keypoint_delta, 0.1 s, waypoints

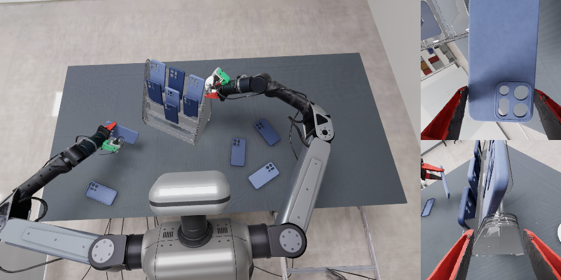R -9 852 506, -82 55 18, 39 31 87, 51. L -460 956 370, 19 69 70, -53 67 -52, 71. Camera 1141, -1 95 32, 100 1 0

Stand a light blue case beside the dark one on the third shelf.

R500500500505504512495497490 L547480523504460549531492483
